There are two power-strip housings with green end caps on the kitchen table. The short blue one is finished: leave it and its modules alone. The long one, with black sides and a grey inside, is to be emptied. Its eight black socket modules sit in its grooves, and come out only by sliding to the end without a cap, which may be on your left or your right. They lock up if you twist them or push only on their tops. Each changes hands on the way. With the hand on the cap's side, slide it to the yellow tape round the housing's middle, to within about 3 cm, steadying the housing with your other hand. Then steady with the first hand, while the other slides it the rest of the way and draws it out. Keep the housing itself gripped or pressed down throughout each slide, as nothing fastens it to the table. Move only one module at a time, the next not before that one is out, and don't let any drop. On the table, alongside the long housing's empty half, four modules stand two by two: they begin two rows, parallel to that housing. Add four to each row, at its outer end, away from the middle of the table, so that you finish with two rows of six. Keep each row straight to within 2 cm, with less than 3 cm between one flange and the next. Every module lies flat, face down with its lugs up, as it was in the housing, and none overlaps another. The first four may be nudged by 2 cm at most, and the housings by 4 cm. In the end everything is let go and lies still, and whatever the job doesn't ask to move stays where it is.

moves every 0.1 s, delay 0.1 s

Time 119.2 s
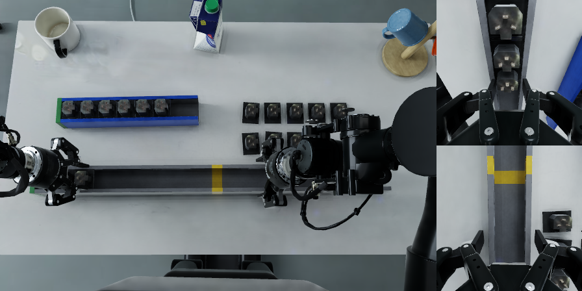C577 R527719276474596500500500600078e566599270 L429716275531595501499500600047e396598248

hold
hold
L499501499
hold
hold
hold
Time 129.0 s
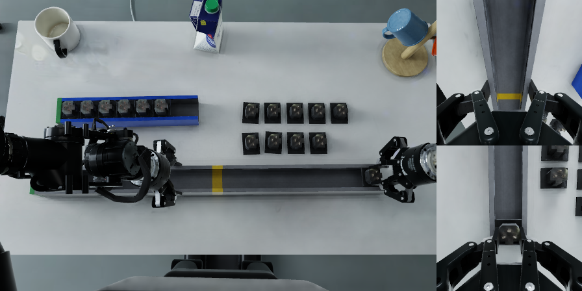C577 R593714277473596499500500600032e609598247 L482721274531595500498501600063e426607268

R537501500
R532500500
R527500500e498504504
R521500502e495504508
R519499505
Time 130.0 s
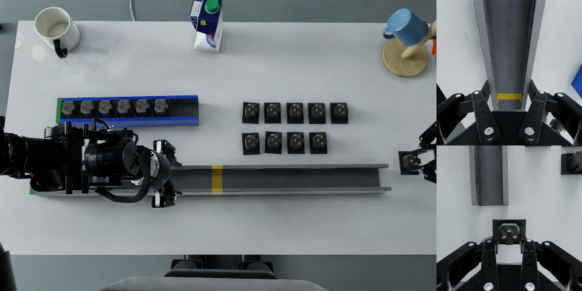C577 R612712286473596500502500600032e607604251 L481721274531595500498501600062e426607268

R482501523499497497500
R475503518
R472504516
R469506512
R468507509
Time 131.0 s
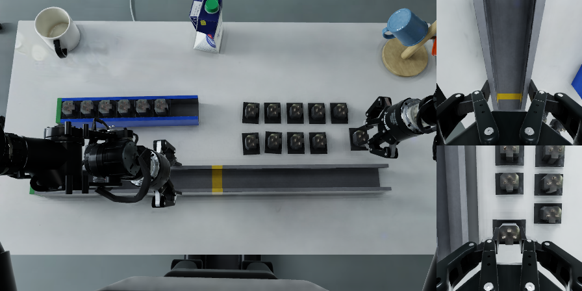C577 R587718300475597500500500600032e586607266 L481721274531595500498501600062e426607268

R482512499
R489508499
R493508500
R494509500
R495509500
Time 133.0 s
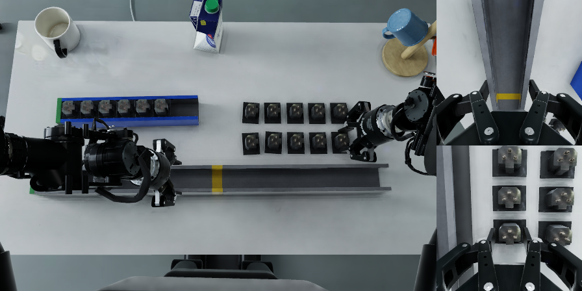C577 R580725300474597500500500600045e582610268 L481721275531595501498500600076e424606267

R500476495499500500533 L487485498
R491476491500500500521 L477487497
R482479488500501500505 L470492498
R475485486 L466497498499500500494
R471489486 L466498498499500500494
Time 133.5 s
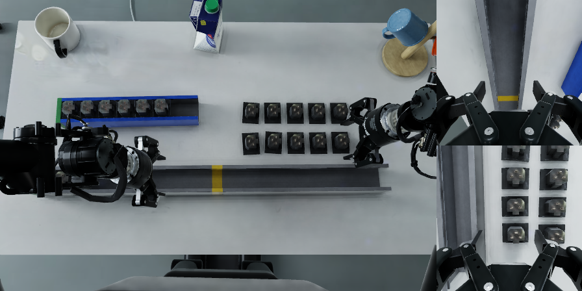C577 R575715296474597500501500600078e580600267 L472716275531595501499499600078e418602264

R469493486 L466499497499499500487
R468494486 L467499497499499500487
R467496486 L467500497499500500487
R467497486 L467500497499500500487
R468498485e491492499 L466500499499499500487e478499484
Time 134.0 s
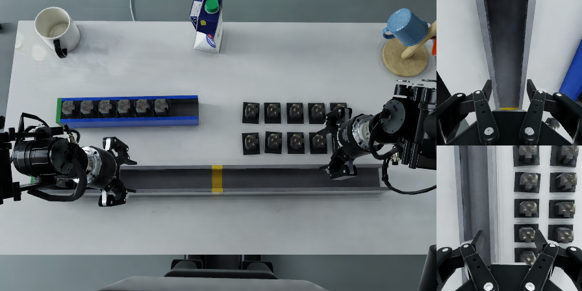C577 R560712289474597500501500600078e573592267 L455716275532595500500500600058e408599258

R468499484e492494499 L466500499499499500491e479500484
R468499484 L467501498
R468500484 L466501497
R469501485 L466501498
R469502485 L466501498
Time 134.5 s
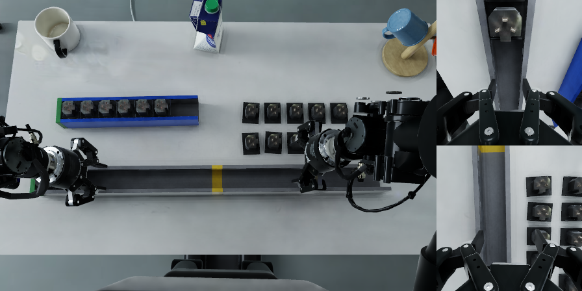C577 R544712282474597500501500600078e567589267 L438715275532595500500500600047e399598251

R481502490 L480501498
R484504492e500505502 L482501498
R482506493e501507503 L481501497
R480505492 L479502497
R489504494 L488502496
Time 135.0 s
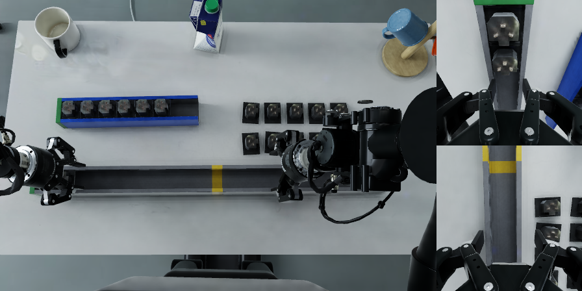C577 R533713278474597500501500600078e564591267 L427715275532595501499500600047e395598247

R493506496 L489502496
R493508497 L489502496
R493508498e505511503 L489502497
R494507498e509510503 L492501497e503497503
R495506499 L492501497e504497504
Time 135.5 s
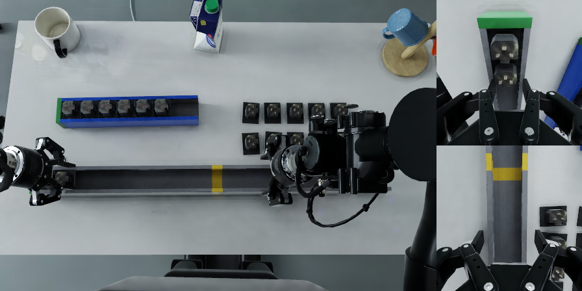C577 R529717276474597500500500600078e563594269 L422716275532595501499500600047e394598246

R497504500 L495501499
R498505499 L495501499
R497507499 L494501498
R498506499e507508502 L494501497
R499502499e508505501 L497501496
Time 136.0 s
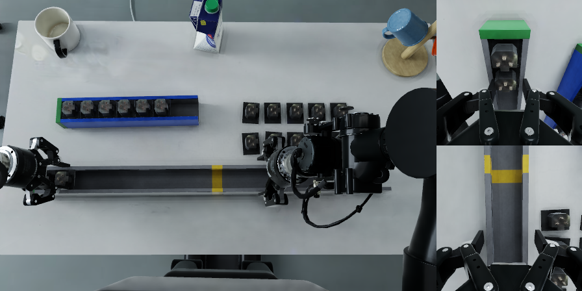C577 R528719276474597500500500600078e564597269 L419716275532595501499500600047e395598246

L499501496e504498503
L500502496e504498504
L501501498
L501500498
L500501498
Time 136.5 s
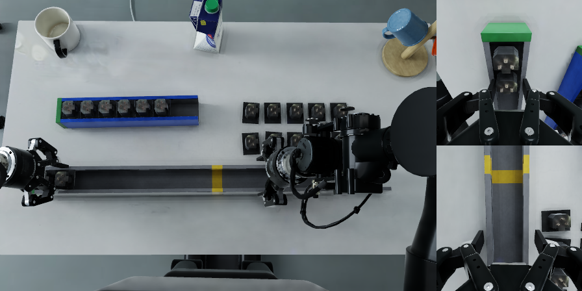C577 R528719276474597500500500600078e565599270 L418716275531595500499500600047e395597247

hold
hold
hold
hold
hold
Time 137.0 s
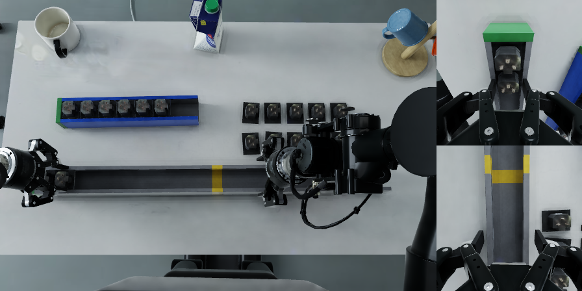C577 R528719276474597500500500600078e565599270 L418716274531595500499501600047e396597247

hold
R500500500500500500494 L500500500500500500494
R500500500500500500494 L501500500500500500494
R500500500500500500487 L501500500500500500487
R500500500500500500487 L501500500500500500487
R500500500500500500487 L505499500500500500487
R500500501501500500490e507503500 L509499500500500500491e507496506
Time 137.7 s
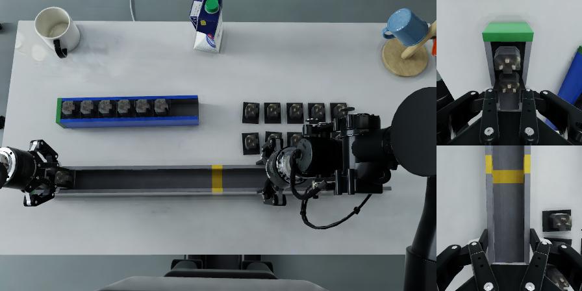C577 R528719276474597499500501600062e566599270 L418716274531595500499501600033e396597248

R500500501501500500491e508503500 L518499500500500500494e510495508
R500500501500500500494 L523499500500501500494
R500500501500500500494 L532499500500501500504
R500500501500500500504 L536499500
L539499499
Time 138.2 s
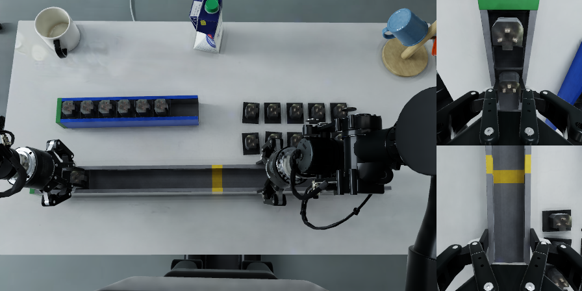C577 R528719276474597500500501600062e567599270 L429716274530595500498500600033e400596251

L537499500
L537499500
L538499500
Re507503500 L538499499
Re508503500 L538500499
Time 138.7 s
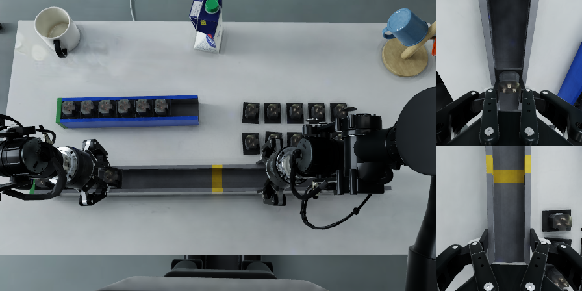C577 R528719276474597500500501600062e567599270 L447716275531595500498500600033e408596257

L537500499
L537500499e514508510
L537500498e514509510
L538500498
L538500498
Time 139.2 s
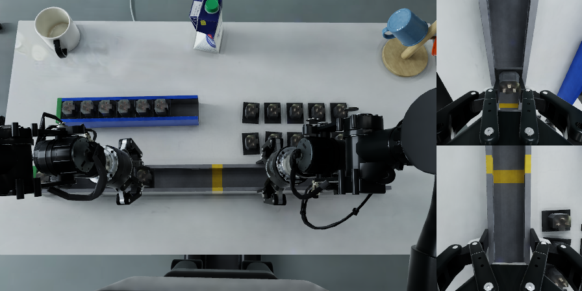C577 R528719276474597500500500600062e569600270 L466716275531595500498500600033e416599263

L537500499
L537500500
L537500500
L537500500
L537500499
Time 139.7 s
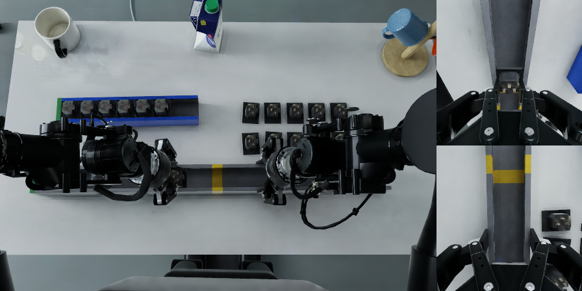C577 R528719276474597500500500600062e569600270 L484716275531595500498501600033e428602267

L538500499
L538500499
L533500500e519511503
L528500500e516511502
L520500499
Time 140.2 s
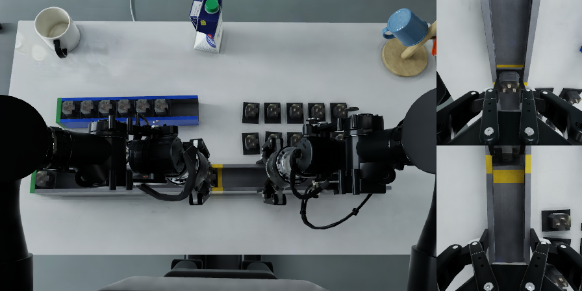C577 R528719276474597500500500600062e569600270 L501716275530595500498501600033e439607270

L513500499
L506500499500500499514
L503500500500500499514
R500500500500500500516e505502500 L500500500500500500540
R500500500500500500516e505502500 L498499500500500500535
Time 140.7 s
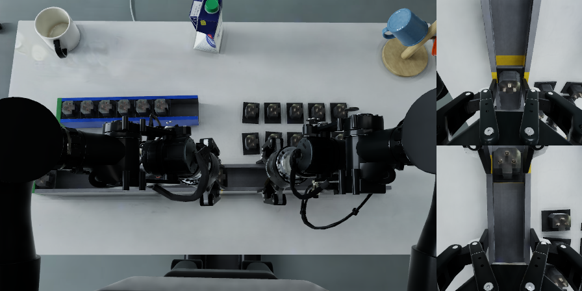C577 R528719276474597500500500600064e569600270 L506716275531595500498500600050e442608270

R499496499500500500512 L493499500500500500522
R497491499 L489499500500500500506
R489488501 L483499500
R482488501 L478499500
R474492499500499500494 L473500501
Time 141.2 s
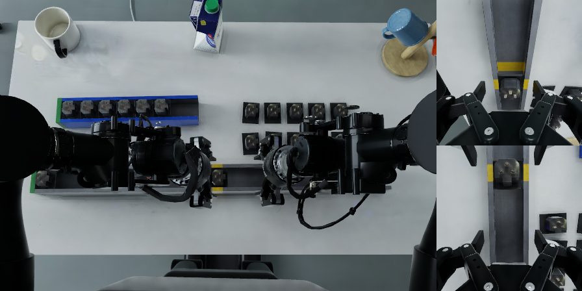C577 R525716276474597500501500600078e569598269 L500716274531595500499500600078e438607270

R471495499500499500494 L471500501
R481498500500499500487 L481500501
R484499501500499500487e499508502 L484501500
R482500500500500500487e499511503 L484502499
R480500499500500501487 L482503499
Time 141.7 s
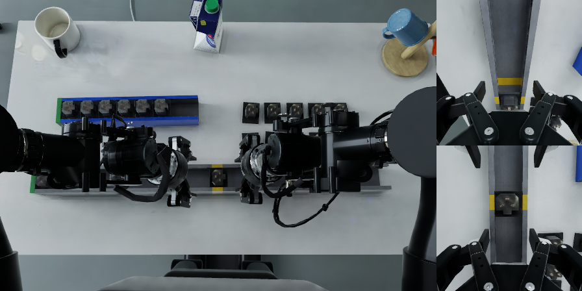C577 R514714277474597500500500600061e564599270 L489717275531595500499500600078e431605269

R489501499500500500487 L489502499
R492501500500500499491 L492504499
R491501500 L493505499
R490500499e502508502 L492505499
R492500499e504509502 L493504500
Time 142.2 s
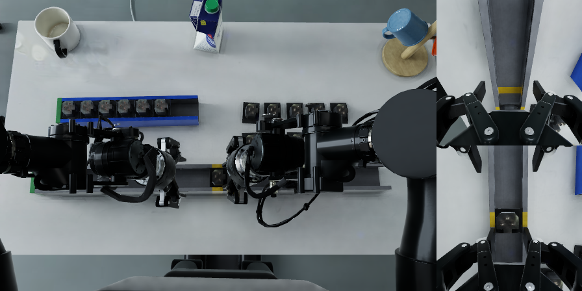C577 R508714276474597500500500600046e560602270 L484718275531595500499500600078e427606268

R492500500 L493504500
R496500502 L496502500
R496501500 L497503500
R494501500 L498506500
R495501499 L498505501
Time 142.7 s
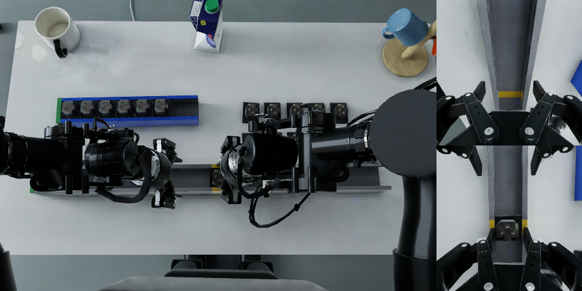C577 R505714276474597500500500600046e560604271 L482720274531595500498500600078e426606268

hold
hold
hold
hold
hold
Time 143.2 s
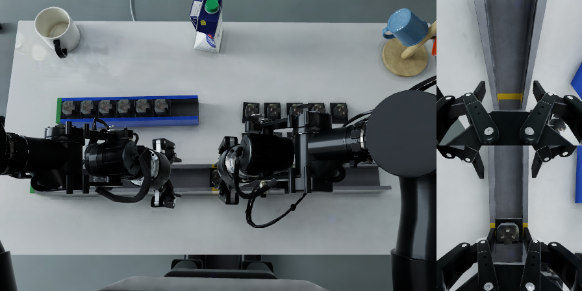C577 R504715276474597500500500600046e560604271 L482721275531595500498500600078e426607268

hold
R501499500500500500494 L500500499500500500494
R501499500500500500494 L500500500500500500494
R501500500500500500487 L500500500500500500487
R501500500500500500487 L500500499500500500487
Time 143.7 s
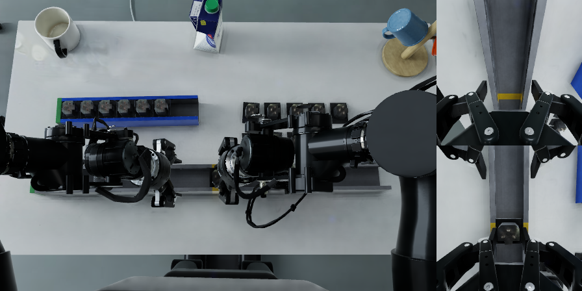C577 R504715276474597500500500600039e560604271 L482721275531595500498500600072e426607268

R505499500500500500487 L500500499500500500487
R509499500500500500490 L500500499500500500490
R516499501500500501494 L500500499500500500491
R521500501500500501494 L500500499500500500494
R529500501500501500494 L500500499500500500494
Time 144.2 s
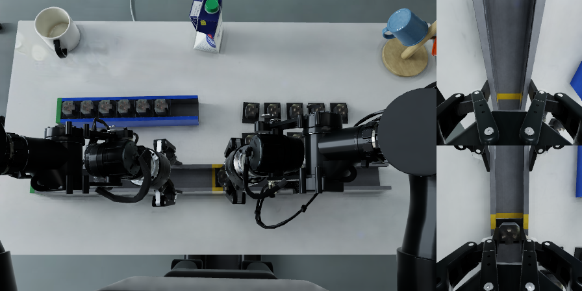C577 R509714276474596500500500600033e564603271 L482721275531595501498500600062e426607268

R533500500500500500504 L500500499500500500504
R536500500
R536500500
R536499500e530497492
R535499500e530498491
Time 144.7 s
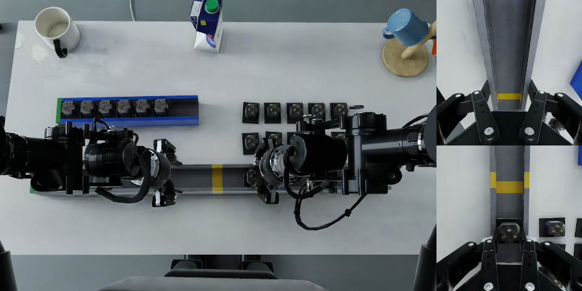C577 R525714276474596500499500600033e576600268 L482721275531595501498500600062e426607268

R535500499
R535500500
R536500500
R535500500
R535500500
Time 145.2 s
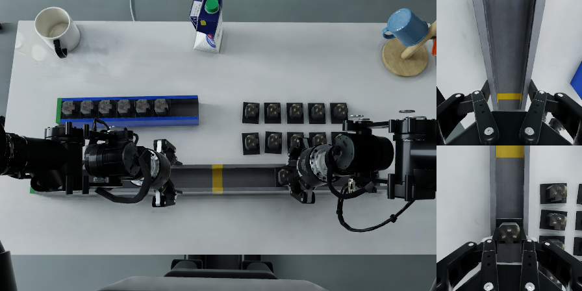C577 R543714276474596500499500600033e588598263 L482721275531595501498500600062e426607268

R535500501
R536500500
R536499500e522499484
R536499501e522500484
R535500501
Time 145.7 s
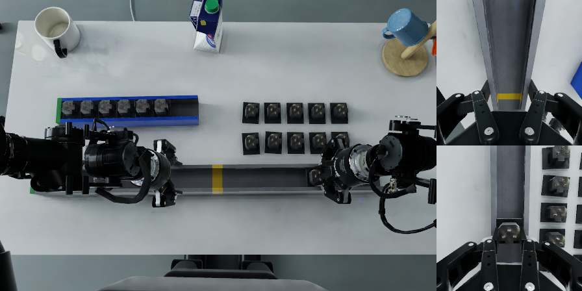C577 R561714276474596499499500600033e598596257 L482721275531595501498500600063e426607268

R536501501
R536501500
R536500500
R536500500
R536500500
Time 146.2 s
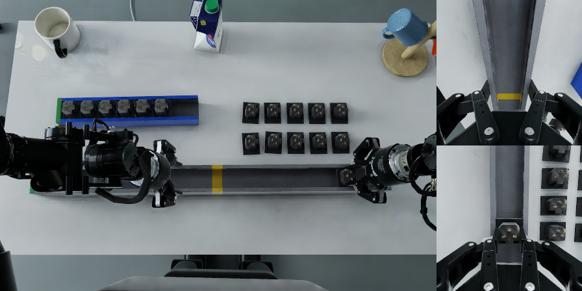C577 R579714276473596499499500600033e606596250 L482721275531595501498500600063e426607268

R536500500
R536501500
R537501501
R537500500
R537500499
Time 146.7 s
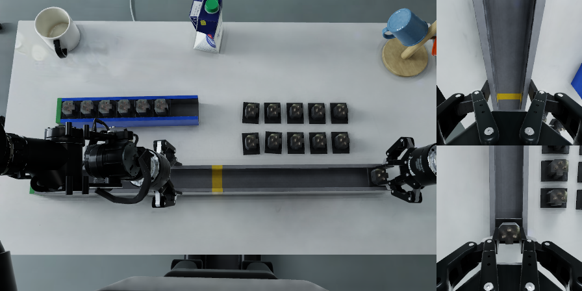C577 R597714276473596500499500600032e610598246 L482721274531595500498500600063e426607268

R532501500
R528501500e498505504
R521499503e496504507
R518499505
R511497513
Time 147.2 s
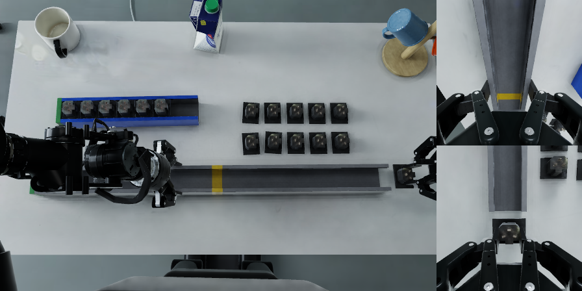C577 R611714277474596500500500600032e610601247 L482721274531595500498500600063e426607268

R507496520
R499496529502500500500
R495498532503500499500e485508518
R490499534505499500500e484507518
R489500532506498499500
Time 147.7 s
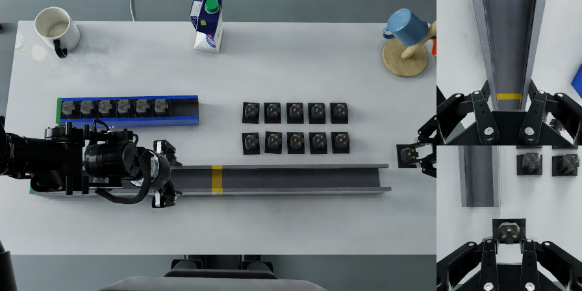C577 R611712292474596504501496600032e606605253 L482721274531595500498500600063e426607268

R488502532507499500500
R486503532507500500500
R485504531507500500500
R484504531507500500500
R483507530506500500500
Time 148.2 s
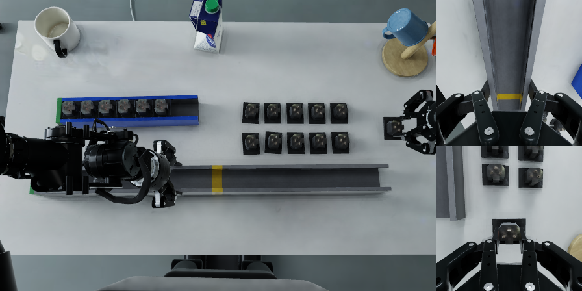C577 R606713306474596515500485599032e601609257 L482721274531595500498500600063e426607268

R482509529504499501500
R488506517
R489509510
R487513509
R485514509
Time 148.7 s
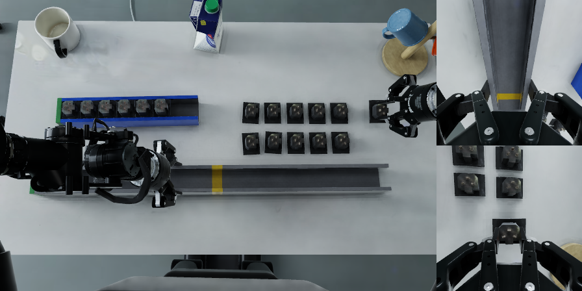C577 R599717316474595519500480598032e597616261 L482721274531595500498500600063e426607268

R491509505
R494508502e493505504
R495509501e493505503
R496510500
R496508501
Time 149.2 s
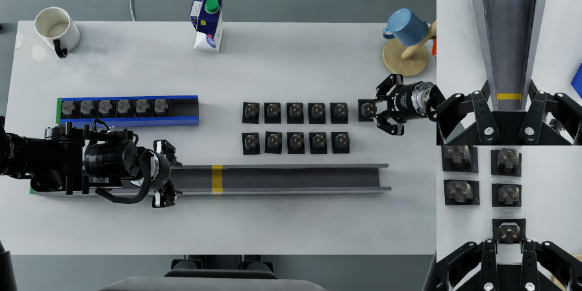C577 R596722318474595519500480598032e593622263 L482721275531595501498500600063e426607268

R495508500
R495505500
R497505501
R498506501
R498505499501500500514
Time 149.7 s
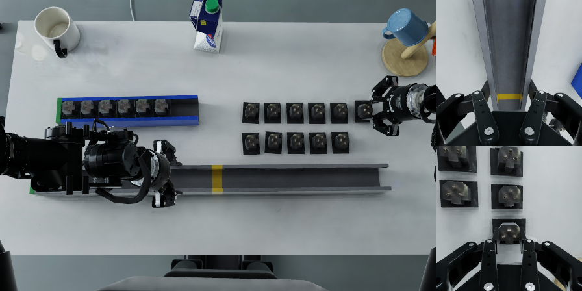C577 R595725318474595519500480598032e592625263 L482721275531595501498500600063e426607268

R498502500501500500514
R500500500500500500510
hold
hold
hold
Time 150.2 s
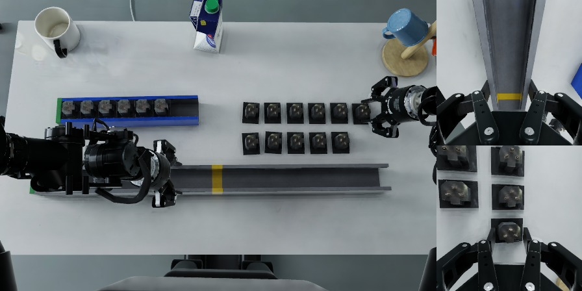C577 R595726318474594520500479598045e592625263 L482721275531595501498500600063e426607268

hold
R500495499 L500500500500500500516
R502490498 L500500500500500500516
R503481496500500499533 L494493499499500500512
R501476492500500499533 L488486498
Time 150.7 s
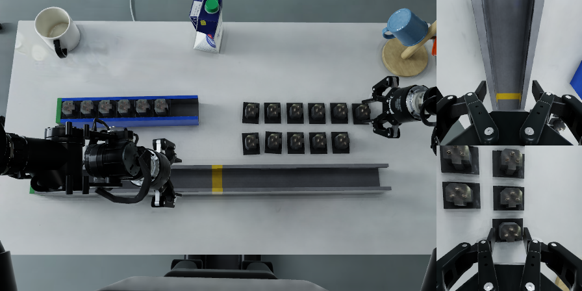C577 R594723317474594519500480598051e592621263 L482721275531595501498500600077e425607267

R491476488500500500521 L478487499
R483480484500500500505 L472492499
R476485483499500500500 L469496499500500501494
R474490483498500500500 L470498498500500500494
R472493483497500500500 L470499497499500500487
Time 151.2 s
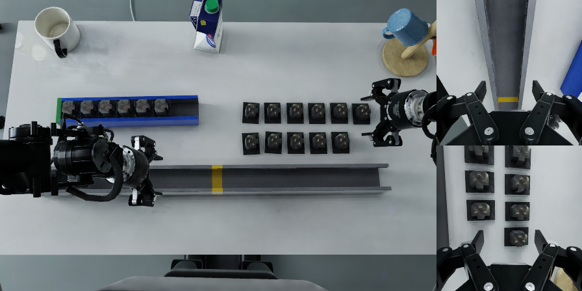C577 R587714310474595519500481598078e593604263 L470716275532595501499499600075e417601264

R472495482496500500500 L469499497499499501487
R471496483496500500500 L469499498499499501487
R471497483495500500500 L470499498499500500487
R470497484495499500500 L469500499500500500487e479499486
R470497484495499500500 L469500500500499500492e479500486
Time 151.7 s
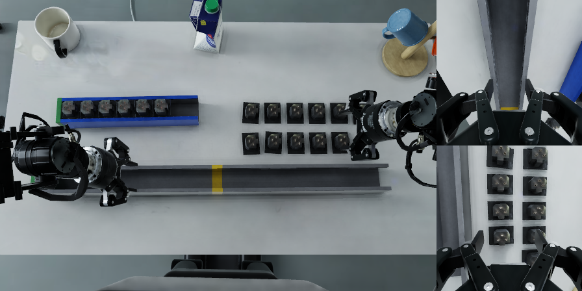C577 R573712301474596512501488599078e588596263 L455715275531595500500500600053e408599258

R470498483495499500500 L469501498
R470499482495499500500 L469501498
R471499482496499500500 L469501498
R471499483496499500500 L469500499
R471499483497500500500 L468500499
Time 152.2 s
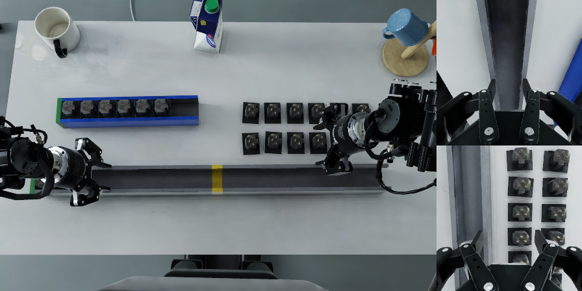C577 R558712292474597503500497600078e582593265 L441715275532595500499500600047e400598252

R471500483498500500500e493498502 L469500499
R471500482e494499502 L469501499
R470501482 L469501499
R471502482 L469501497
R471502482 L469502497
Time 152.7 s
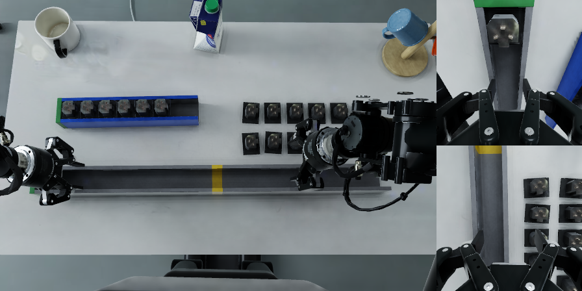C577 R542712282474597501501500600078e577592266 L424715275532595501499499600047e395598247

R483501489 L480502497
R485503492 L483502497
R483505493 L482501497
R482506490 L480502497e501499502
R490504494 L488502496e504498504
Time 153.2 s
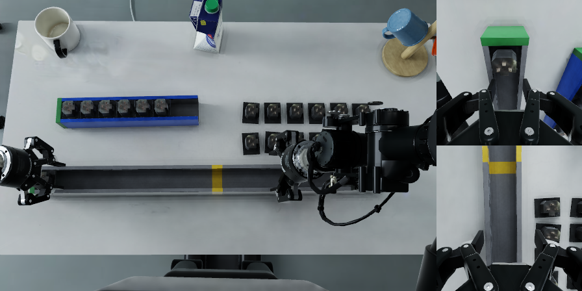C577 R532714277474597501501500600078e572594268 L415716275532595501498500600047e393598244

R493505497 L491501498
R493507498 L491500499
R493508498 L490501498
R494507499 L491502497
R495506499e501508502 L491502496e505499505
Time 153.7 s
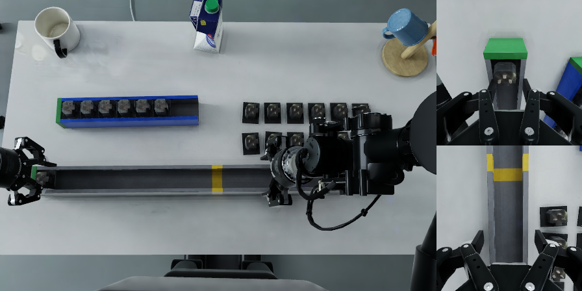C577 R529717276474597500500500600078e569597269 L411716275532595501499499600047e394598245

R497504500e502506501 L493501496e506498506
R498504501 L494501499
R499506502 L495501500
R498505500 L495501498
R499502500 L497501496
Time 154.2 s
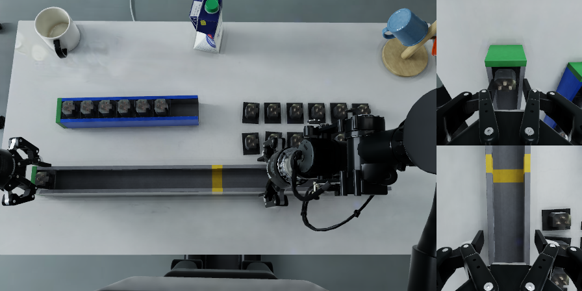C577 R528719276474597500501500600078e569600270 L408716275532595501499499600047e395598246

L498501496e503499503
L499501497e503499504
hold
hold
L499501498
